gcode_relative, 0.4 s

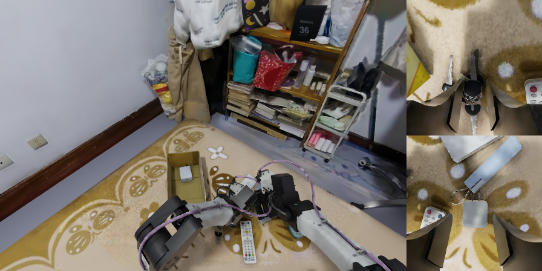R 282 -166 84, 59 19 -78, 34 -94 2, 61. L 268 -14 23, 50 0 -87, -29 -94 -17, 34. Camera -91 64 866, 70 0 -72, -1 -100 -1

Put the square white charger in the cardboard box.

T1 G91 G1 X0.0 Y0.0 Z0.0 A0.0 B0.0 C0.0 S61.6
T2 G91 G1 X6.0 Y11.2 Z76.0 A0.4 B4.7 C4.5 S0.0
